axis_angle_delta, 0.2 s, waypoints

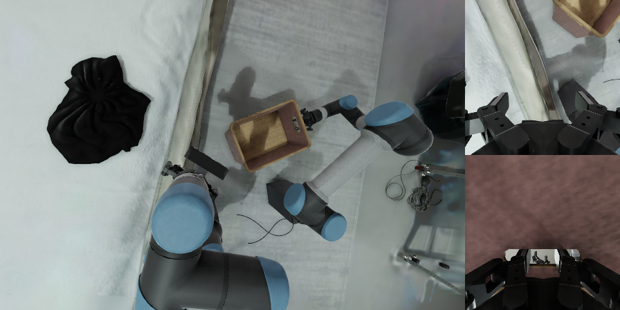R 424 -328 207, -22 96 17, -97 -23 3, 32. L 320 250 611, -2 -1 -100, -67 -74 2, 85. Camera 418 221 1124, -11 -18 -98, -15 -97 20

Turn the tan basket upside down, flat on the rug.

right position: -0.4 1.7 0.4; rotation: -0.36 -0.93 0.05 0.2; gripper: 3.2
left position: 0.0 0.0 0.0
